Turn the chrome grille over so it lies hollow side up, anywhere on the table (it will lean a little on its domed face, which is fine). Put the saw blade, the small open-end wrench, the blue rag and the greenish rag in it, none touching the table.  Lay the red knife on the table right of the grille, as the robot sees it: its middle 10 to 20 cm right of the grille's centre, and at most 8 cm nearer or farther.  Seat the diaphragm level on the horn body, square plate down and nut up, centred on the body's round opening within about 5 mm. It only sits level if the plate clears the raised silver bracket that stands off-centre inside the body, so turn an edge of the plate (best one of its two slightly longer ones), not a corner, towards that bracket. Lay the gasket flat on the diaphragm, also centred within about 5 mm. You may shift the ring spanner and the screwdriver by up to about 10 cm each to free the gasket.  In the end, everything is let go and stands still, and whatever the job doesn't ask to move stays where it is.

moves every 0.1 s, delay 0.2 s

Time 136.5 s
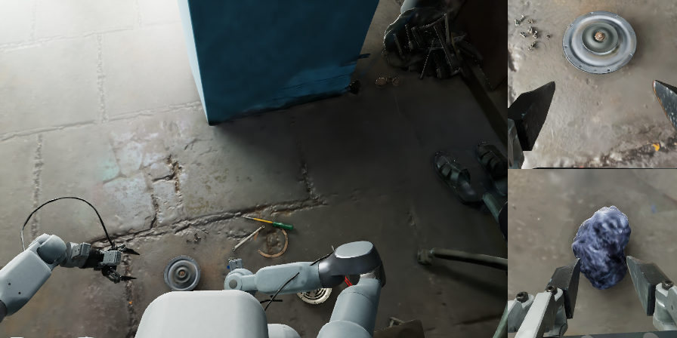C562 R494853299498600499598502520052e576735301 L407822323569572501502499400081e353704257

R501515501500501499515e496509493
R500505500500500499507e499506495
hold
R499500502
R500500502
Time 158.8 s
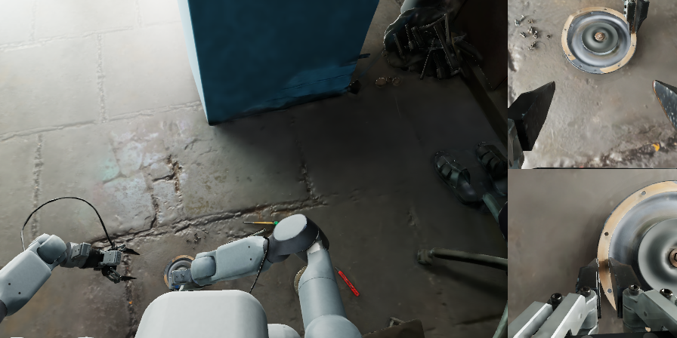C562 R441854307465593493481501598011e538725318 L407822323569572501502499400081e353704257

hold
hold
hold
hold
R501483501
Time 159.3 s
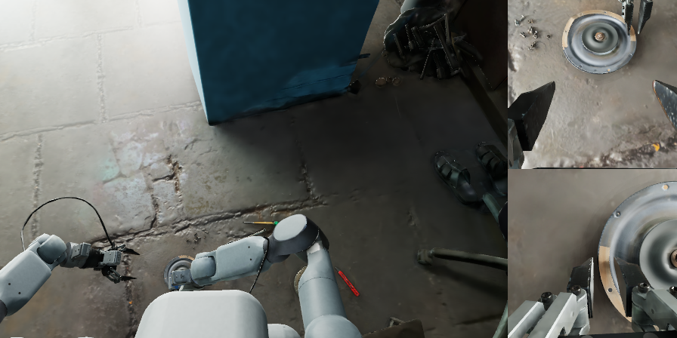C562 R441853307465593492481501598020e539724318 L407822323569572501502499400081e353704257

R501466501
R514457504
R530458503e542473512
R547463504e552470509
R550464503
R531478501
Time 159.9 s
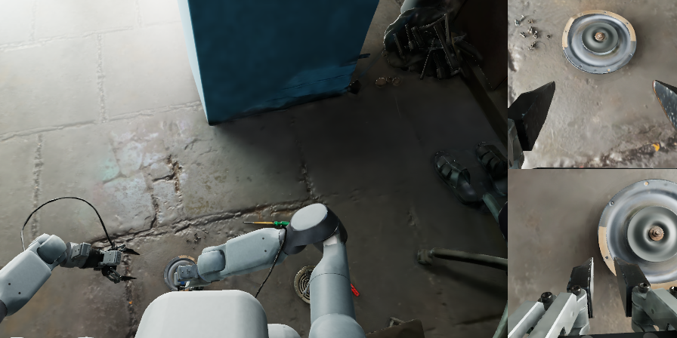C562 R450838308465593493482501598020e550716322 L407822323569572501502499400081e353704257

R510493498
R498499497
hold
hold
hold
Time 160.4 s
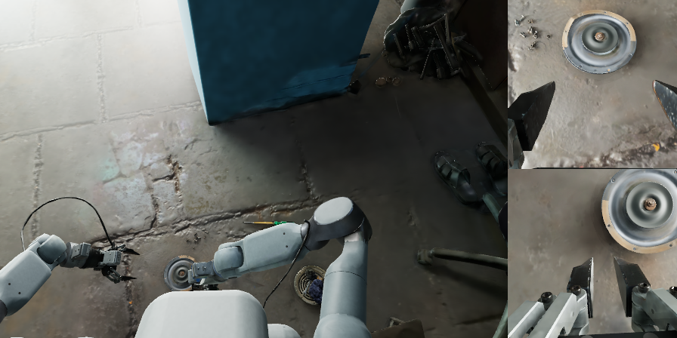C562 R460831308464593492482501598020e562709322 L407822323569572501502499400081e353704257

hold
hold
hold
hold
hold
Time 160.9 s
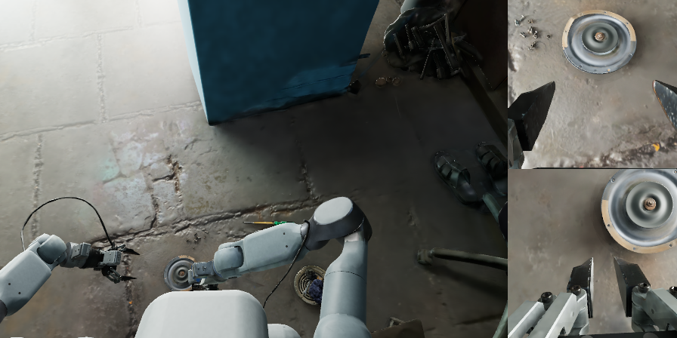C562 R460831308464593493481501598020e562709322 L407822323569572501502499400081e353704257

hold
hold
hold
hold
hold
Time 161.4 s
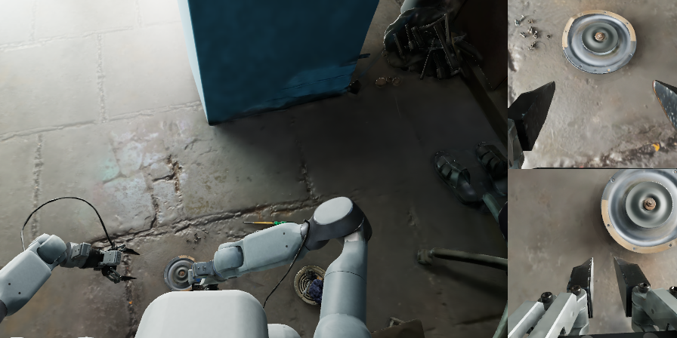C562 R460831308465593493481501598020e562709323 L407822323569572501502499400081e353704257

done
